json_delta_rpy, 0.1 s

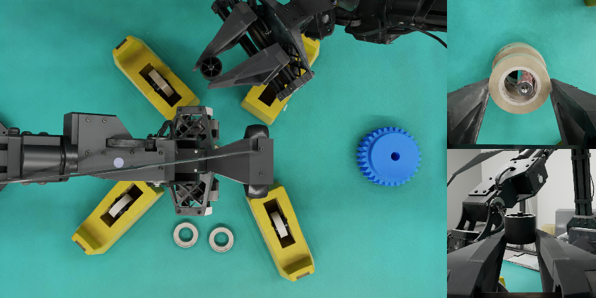R 102 28 233, -55 75 38, 81 59 -1, 22. L -4 39 51, 0 -23 -97, -100 0 0, 47. Camera -1 13 722, 2 0 -100, 1 -100 0

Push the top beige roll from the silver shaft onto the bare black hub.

{"right": {"grip": 0.00}, "left": {"position": {"x": 1.4, "y": 12.7, "z": 10.9}, "rotation": {"roll": 0.6, "pitch": 0.0, "yaw": 0.3}, "grip": 0.04}}
